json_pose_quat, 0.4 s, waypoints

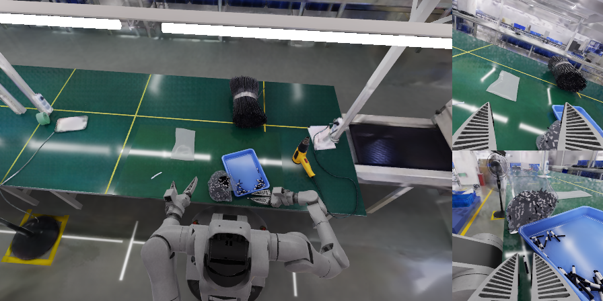R 379 -133 38, 15 87 -47, 99 -17 0, 21. L 359 253 230, 93 -1 -36, 11 -94 33, 119. Camera -175 7 1374, 55 3 -84, 8 -100 1
{"right": {"position": [0.379, -0.133, 0.038], "rotation": [0.334, -0.655, -0.551, -0.394], "gripper": 0.021}, "left": {"position": [0.359, 0.253, 0.230], "rotation": [0.104, 0.812, 0.140, 0.557], "gripper": 0.119}}

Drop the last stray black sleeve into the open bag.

{"right": {"position": [0.381, -0.125, 0.013], "rotation": [0.334, -0.656, -0.550, -0.395], "gripper": 0.023}}
